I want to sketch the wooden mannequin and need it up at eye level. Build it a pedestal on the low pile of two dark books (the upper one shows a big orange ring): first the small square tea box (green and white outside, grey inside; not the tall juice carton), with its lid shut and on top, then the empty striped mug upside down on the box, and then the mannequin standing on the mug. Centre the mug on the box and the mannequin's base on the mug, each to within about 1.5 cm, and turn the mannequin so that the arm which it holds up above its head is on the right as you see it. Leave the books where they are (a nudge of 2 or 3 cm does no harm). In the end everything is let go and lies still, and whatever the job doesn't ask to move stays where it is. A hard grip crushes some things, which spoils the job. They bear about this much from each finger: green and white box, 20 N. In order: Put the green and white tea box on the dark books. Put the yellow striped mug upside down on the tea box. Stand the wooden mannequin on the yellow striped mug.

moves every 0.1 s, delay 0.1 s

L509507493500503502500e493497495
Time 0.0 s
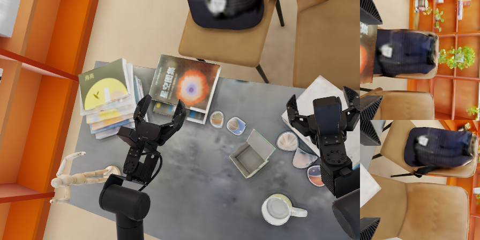C565 R504703296491559580600503509108e523693178 L401699304525525594597496476109e369691159

L534528473498512507500e476488483
L564556439495524510500e458475471
L584574401492533510500e447463466
L553551429493521506500e467475479
L548546416491521503500e469473484
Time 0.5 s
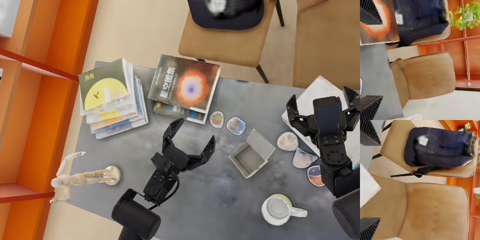C565 R504703296491559580600503509108e523693178 L427721275551536578582505443109e355681151

L552541396492525501500e463466486
L541540403490521500500e471471488
L516517455495509500500e488487495
L503503490
hold
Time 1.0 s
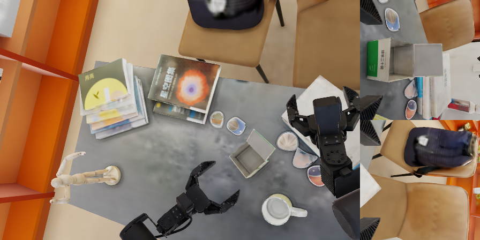C565 R504703296491559580600503509108e523693178 L441732244569542559565501424109e345673147

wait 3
L504509503502500498500
L508517507504499495500
L513522512503499496500
L517519515502500498500
L512509512
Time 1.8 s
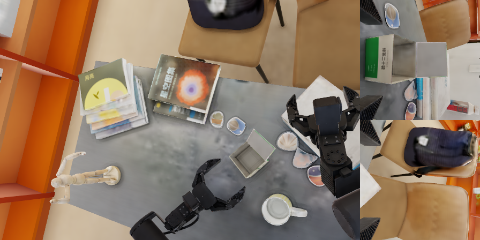C565 R504703296491559580600503509108e523693178 L446739248570536562566501425109e350678149

L511506511
L512506511
L512505511
L509505508
L507504507500500500495
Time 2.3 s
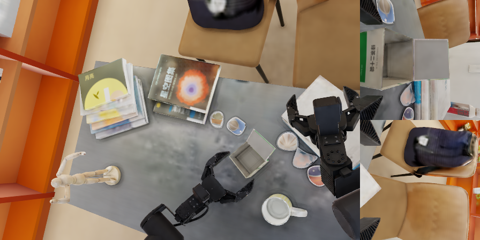C565 R504703296491559580600503509108e523693178 L451742253570535562566501425109e356683153

L506504506500500500495
L506503506500500500495
L506503505500500500493
L506503505500500500493
L506504505500500500495
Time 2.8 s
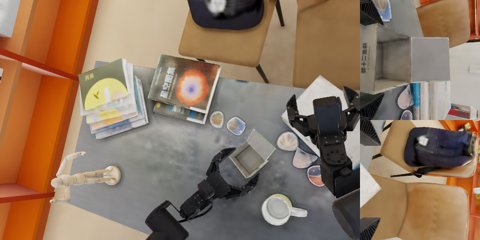C565 R504703296491559580600503509108e523693178 L454743255570535562566501425101e358685155

L504503503
L501501501500500500493
L500501501500500500495
L500500501500500500493
L500500501500500499493
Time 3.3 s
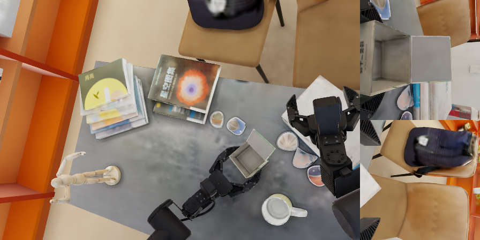C565 R504703296491559580600503509108e523693178 L455744256570535562566501425092e360686156

L501500501500500499493
L500501501500500500493
L500500500500500500493
L500500500500500500493
L500500500500500500493
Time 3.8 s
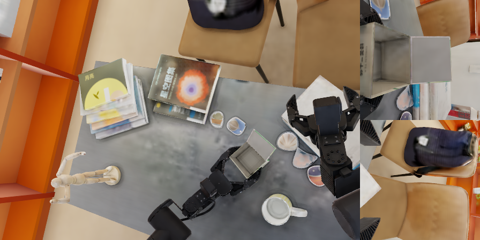C565 R504703296491559580600503509108e523693178 L455744256571534562566501425083e360687156

L500500500500500500495
L500500500500500500495
L500500500500500500506
hold
hold
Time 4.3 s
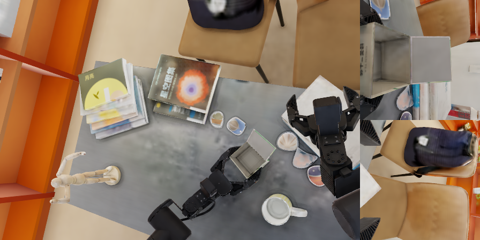C565 R504703296491559580600503509108e523693178 L455744256571534562566501425083e360686156

hold
R496499501500499501460 L499488501
R493499501500499502460 L499476502
R481496504501497506460 L495470510502499498500
R471494506502495510460e509497503 L491471517503498496500
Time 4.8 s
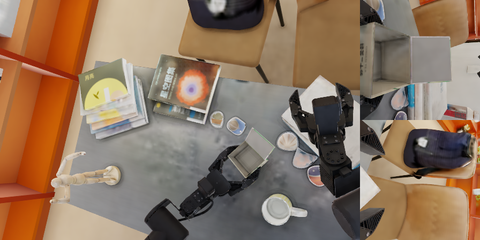C565 R501703297487558580599507511071e523693178 L455736258571533563566501425083e358686156

R469494507502495510460e513495503 L488474520503498497500
R476497506501495509460 L486479524504499497500
R472494505501493511463 L484483529504498496500
R474494504501494511477 L483487530503498497500
R473493503501494512489e507497501 L484490530503498498500
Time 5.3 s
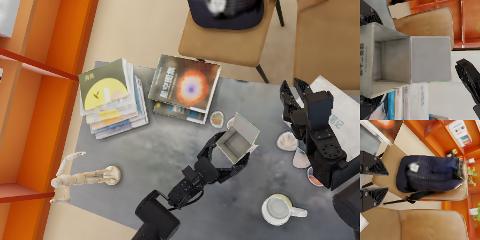C565 R487699300469552580595524521018e525692179 L449727269571526566568500427083e357686158

R470492501501492513500e509497501 L483490532504498498500
R480496500500494509500 L487493524503499498500
R477495498499493511500 L486493525502499498500
R470491498499491514500 L485494527502499498500
R482494500500495509500e505498503 L489494521
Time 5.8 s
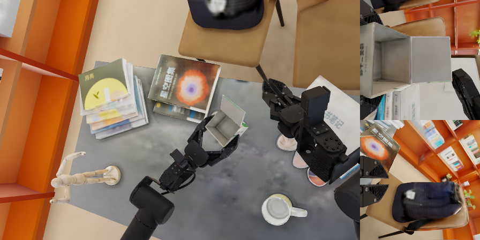C565 R473695300448542575583544534011e527692180 L442724282570521568569500428083e357688165

R484496500500495508500e507497503 L491494516
R481500498498494508500 L492494515501500499500
R481499500498494508500 L490494517
R486497500499496506500 L493496512
R490500502500497504500 L494496510501499500500
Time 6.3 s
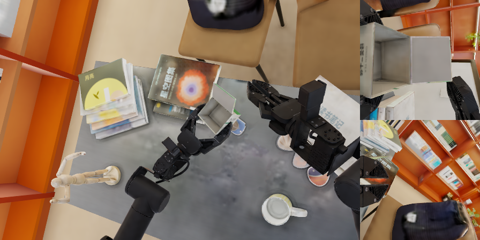C565 R464693300435533568572557541011e527691182 L437721291570518569570501429083e357689170

R490501503500498503500e506497505 L495496508
R492502504499498502500e507497505 L496496508
R493502503500498502500 L496496507
R494501503500498502500 L496497507
R493502502499498502500 L496497506
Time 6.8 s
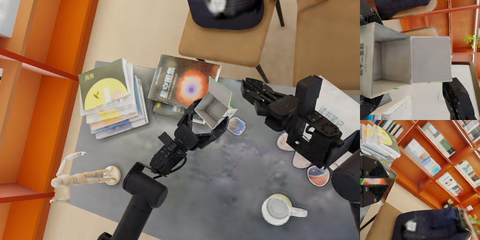C565 R460694302431530566567560543011e528691184 L435719294570518569570501429083e356690173

R493500503500499503500 L496497506501500500500
R495500501 L497498504
R498501500e504498501 L498499502
Re505498502
R500502500
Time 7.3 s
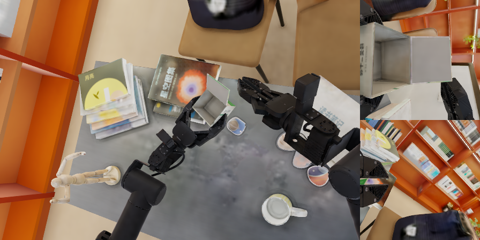C565 R458693303430528565565562544011e528691185 L434718296570518570570502429083e356690174

hold
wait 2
R493504507499498500500
R486507513499497501500
R479507519500496502500
R476508521500496502500
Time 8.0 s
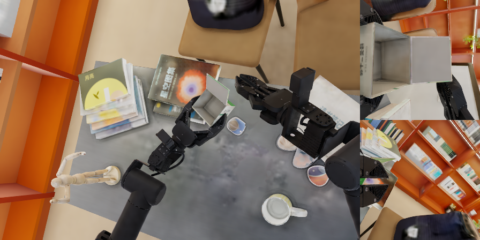C565 R454697307427528562563563545011e527690190 L434718296570517570570502429083e356690174

R477497506
R479487491500498500500
R479482482e501500499
R480481480500499499500e502500498
R480488476
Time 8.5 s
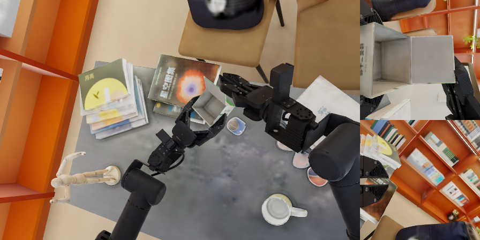C565 R444692305426529560562563546011e524691193 L434718296570517570570502429083e356690174

R478492475500499498500
R476499474
R475501474e500503489
R476508474499498499500e503501490
R477514473498497496500
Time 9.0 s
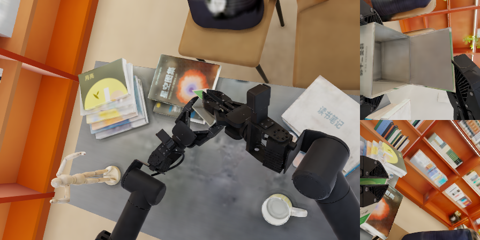C565 R432691293426531559563561547011e522692189 L434718296570517570570502429083e356690174

R481516478499498496500
R481518480499498498500
R486518485499498499500
R490516488499498499500e507498497
R494514493e510497500
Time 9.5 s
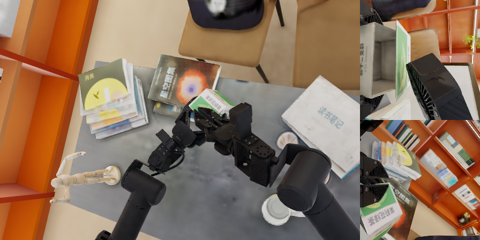C565 R425699285426535557565559548011e521693185 L434718296570517570570502429083e356690174

R496513495
R498507497
R499503498
R502494497
R504486494
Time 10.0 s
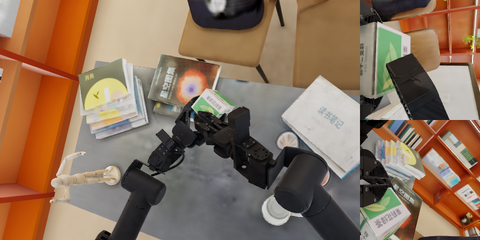C565 R424702284426536556565559548011e523693185 L434718296570517570570502429083e356690174

R507481494
R507480494
R505488497
R502496500e505498503
Re504498503
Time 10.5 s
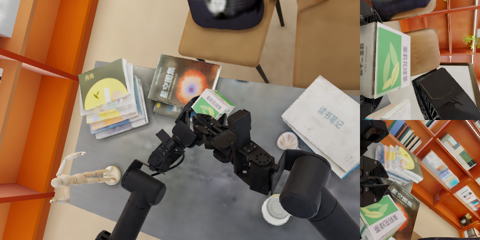C565 R426695281426536557565559548011e525692185 L434718296570517570570502429083e356690174

hold
hold
hold
L492501507499497500500
L483501514498494500500
L475500520498490501500
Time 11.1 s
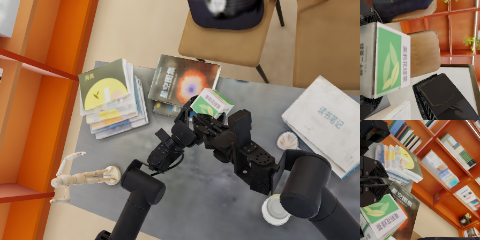C565 R426695281426536556565559548011e525692185 L431719298567519572573501432083e356690174

L472499522497487501500
L481498516498490500500
L480497515498491501500
L474499519496488501500
L478497517498490501500
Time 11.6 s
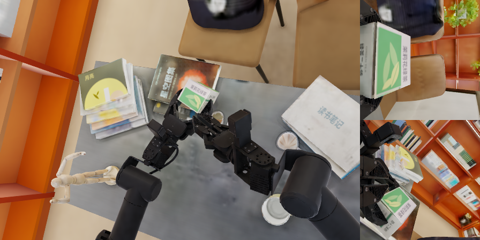C565 R426695281426536556565559548011e526692185 L418719308550525583586499449083e358691175

L480497516498490501500
L477500517497488501500
L480497516498490500500
L484499512498491500500
L486500511499492501500
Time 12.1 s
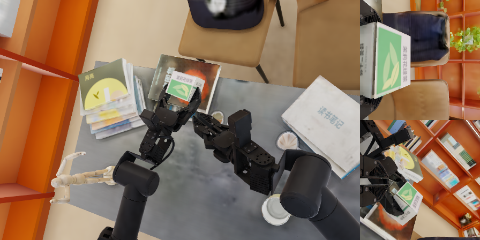C565 R426695281426536556565559548011e526692185 L407719316534529590594499465083e362692177

L490500509499494501500
L490501507498495501500
L492501506499495500500
L494499505500496500500
L495502504499496500500e496499504
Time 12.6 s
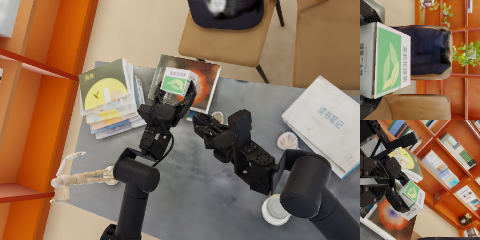C565 R426695281426536556565559548011e526692185 L403719320525531592596500474083e364693179

L494503504498496500500e496499505
L496504503498496501500
L496503503499496501500
L500502501
hold
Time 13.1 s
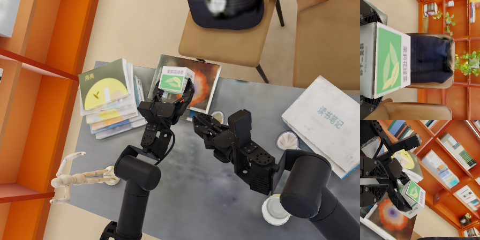C565 R426695281426536556565559548011e526692185 L401720321519533593598500480083e365694180

hold
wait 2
R500500500500500499540 L500510499
R500500500500500499540 L500517499
R500499500500499500540 L501515498
R500499499500499500540 L501512499
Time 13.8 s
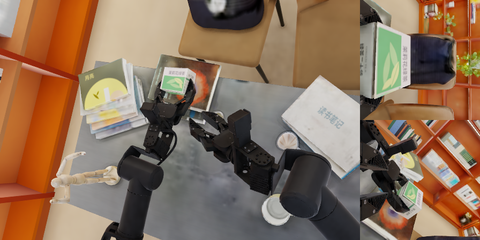C565 R426695281426537556565559548045e526692185 L401724321518533593598500480083e365694180

R501500501500500500540 L500511499
R501500501500500500540 L501511499e494498503
R501500501500500500531 L501509500e493498503
R500500500500500500519 L500508500
R500500500500500500508 L500507500
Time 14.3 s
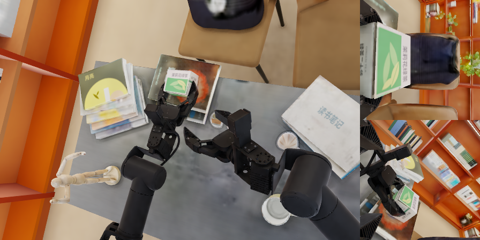C565 R426695281426537556565559548106e526692186 L401730321519533593598500480083e364693181

L500507500
L501506500
L501504500500500499525
L501504499499500499525
L501501499499500500520e495498502
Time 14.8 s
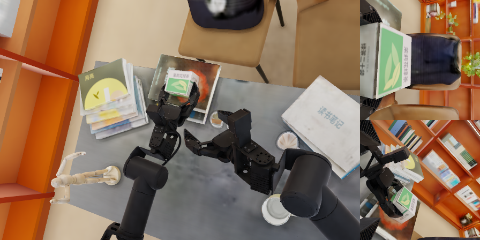C565 R426695281426537556565559548108e526692186 L400732321519533593598500480100e365694181

L501500500500500500508e495498502
hold
hold
hold
hold
